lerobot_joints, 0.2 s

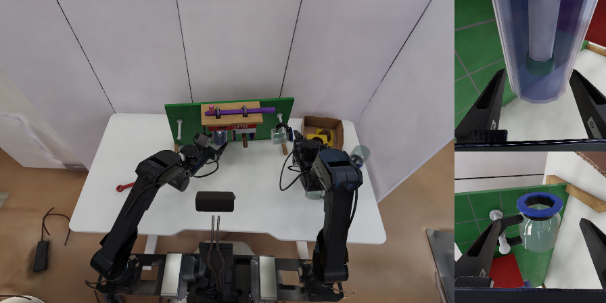R joints 6 123 -35 -67 0 87, 475 -283 129, 92 8 -37, -37 -10 -93, 91. L joints -31 147 -60 -84 -3 1, 492 23 110, 82 -56 -9, -56 -83 -1, 70. Camera -170 -31 992, 57 2 -82, 3 -100 0
{"right_j1.pos": 5.9, "right_j2.pos": 123.3, "right_j3.pos": -35.4, "right_j4.pos": -66.7, "right_j5.pos": -0.3, "right_j6.pos": 87.2, "right_grip.pos": 94, "left_j1.pos": -31.1, "left_j2.pos": 147.0, "left_j3.pos": -59.9, "left_j4.pos": -84.1, "left_j5.pos": -2.9, "left_j6.pos": 0.7, "left_grip.pos": 72}

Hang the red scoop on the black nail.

{"right_j1.pos": 5.9, "right_j2.pos": 123.3, "right_j3.pos": -35.4, "right_j4.pos": -66.7, "right_j5.pos": -0.3, "right_j6.pos": 87.2, "right_grip.pos": 95, "left_j1.pos": -31.1, "left_j2.pos": 140.2, "left_j3.pos": -52.3, "left_j4.pos": -78.8, "left_j5.pos": -2.4, "left_j6.pos": 1.0, "left_grip.pos": 72}
